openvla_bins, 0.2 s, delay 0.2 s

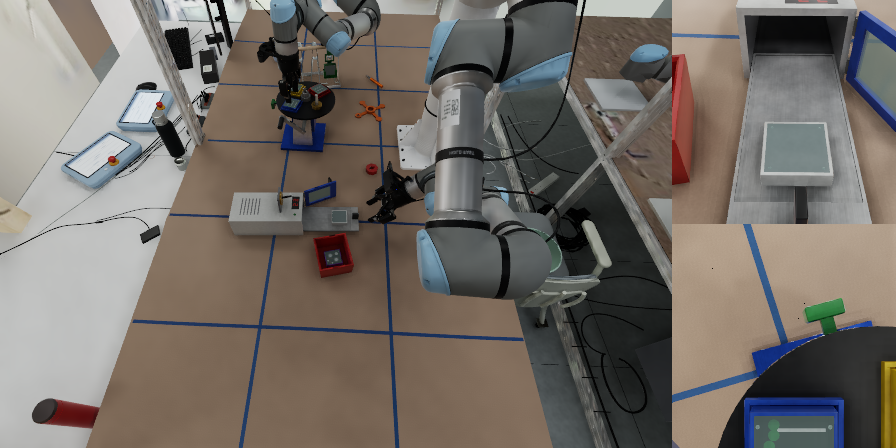R -164 -479 1277, -1 56 83, 32 -78 53, 67. L 119 -43 1214, -72 39 58, -1 -83 55, 72. Camera 1048, 1 -55 -83

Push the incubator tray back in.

135 129 125 128 128 128 195 128 128 128 128 128 128 209
